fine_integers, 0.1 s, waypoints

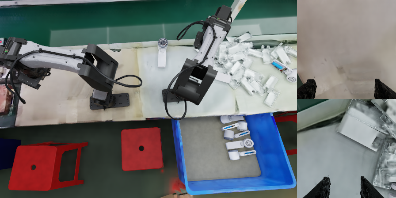R 195 -294 129, 29 -11 -95, -40 -92 -2, 35. L 80 430 191, 14 28 -95, 88 -47 -1, 64. Camera -247 12 859, 27 -3 -96, -10 -100 0
19454,-29420,12863,29889,-6316,4866,3530,7978,43015,19140,-25267,-15134,-3973,6422

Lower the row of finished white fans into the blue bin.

21234,-23275,12214,30069,-5483,4524,3540,8316,43820,19741,-25313,-14967,-4403,6498
